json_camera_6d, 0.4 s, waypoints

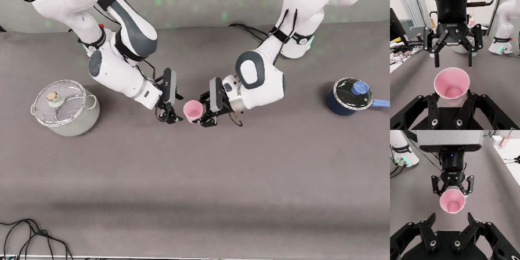R -51 -80 790, 61 28 75, 0 94 -35, 89. L -2 -66 823, -79 21 57, 0 -94 34, 69. Camera 935, -4 -34 -94
{"right": {"position": [-0.051, -0.080, 0.790], "rotation": [0.795, -0.208, -0.570, -0.002, 0.939, -0.345], "gripper": 0.089}, "left": {"position": [-0.002, -0.066, 0.823], "rotation": [-0.609, -0.272, -0.745, -0.001, -0.939, 0.344], "gripper": 0.069}}

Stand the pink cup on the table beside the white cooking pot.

{"right": {"position": [-0.002, -0.078, 0.794], "rotation": [0.795, -0.208, -0.569, -0.002, 0.938, -0.345], "gripper": 0.089}, "left": {"position": [-0.001, -0.069, 0.821], "rotation": [-0.608, -0.275, -0.745, 0.003, -0.939, 0.345], "gripper": 0.029}}
